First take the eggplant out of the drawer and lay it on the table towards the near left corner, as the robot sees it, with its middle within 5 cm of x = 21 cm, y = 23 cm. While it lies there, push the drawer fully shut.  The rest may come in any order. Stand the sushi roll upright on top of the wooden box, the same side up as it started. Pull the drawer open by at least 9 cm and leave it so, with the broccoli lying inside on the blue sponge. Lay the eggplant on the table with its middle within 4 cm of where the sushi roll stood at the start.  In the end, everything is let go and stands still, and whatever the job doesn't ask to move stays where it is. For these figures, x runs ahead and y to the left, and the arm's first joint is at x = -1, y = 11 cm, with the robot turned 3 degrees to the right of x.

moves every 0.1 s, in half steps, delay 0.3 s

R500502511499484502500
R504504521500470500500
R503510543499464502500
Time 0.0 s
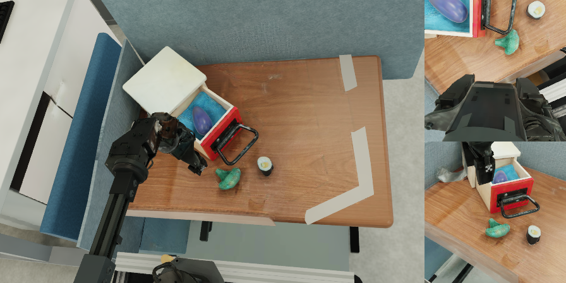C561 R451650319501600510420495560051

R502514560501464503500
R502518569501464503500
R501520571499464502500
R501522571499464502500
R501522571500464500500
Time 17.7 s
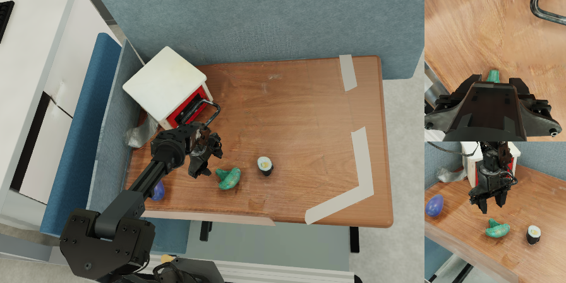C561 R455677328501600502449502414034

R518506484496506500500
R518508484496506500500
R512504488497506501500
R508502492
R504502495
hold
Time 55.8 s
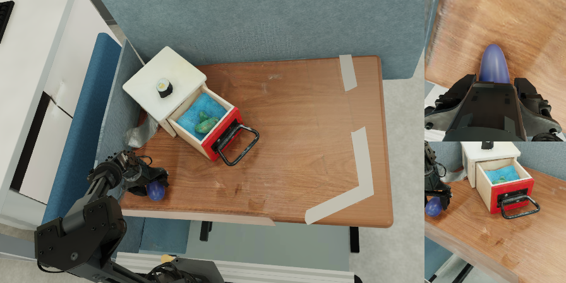C561 R419685320501600500407501464046

R500502500500500500486
R500502500499500502486
R501494498
R501486498
R504462500
R505440502
R509436504
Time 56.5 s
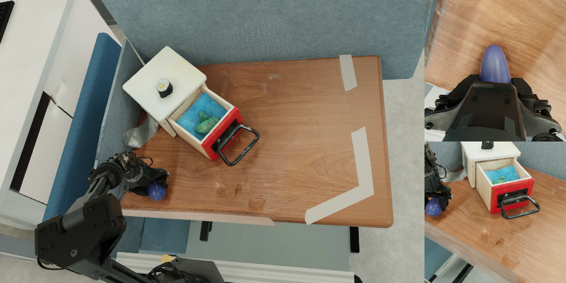C561 R420686320501600500407501463039

R513440510
R512458508
R512470508
R505482502
R504488506
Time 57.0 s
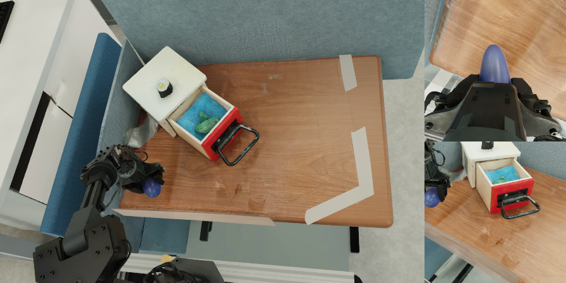C561 R421675319503600498408502461039

R502490505
R500492504
R501492503
R501492503
R501494503
R501496503
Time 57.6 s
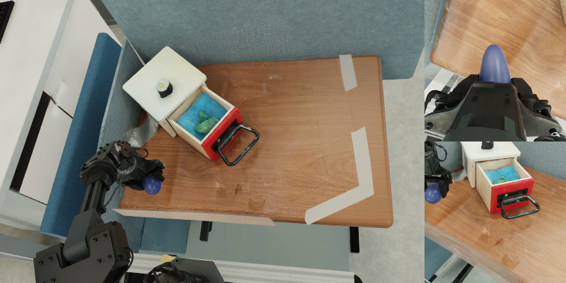C561 R422673319502600499408502462039

hold
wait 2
R504490502500504500490
R509482500
R533474504501506498490
R557468506500508500490
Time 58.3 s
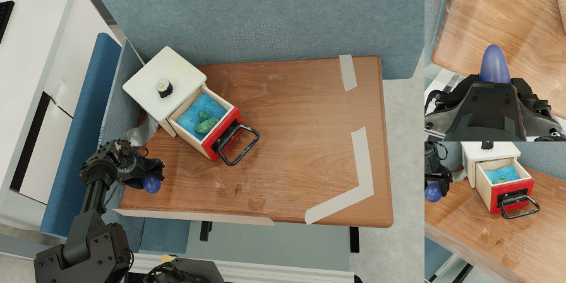C561 R422672319502600499407501462039

R545478507502508501490
R550484507502508501490
R559484505500504500490
R574480507501508498490
R576484507502510501490
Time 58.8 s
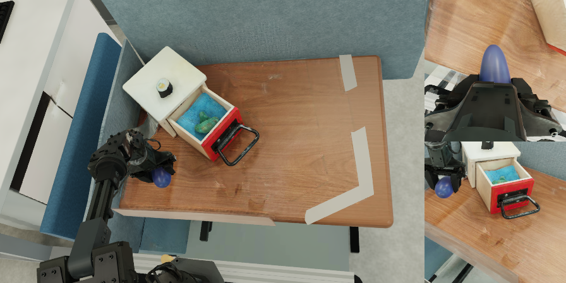C561 R431667320502600498406501466039

R577486508500510500490
R578486506500510500490
R547494503
R548498501500506500490
R560498503498504499490
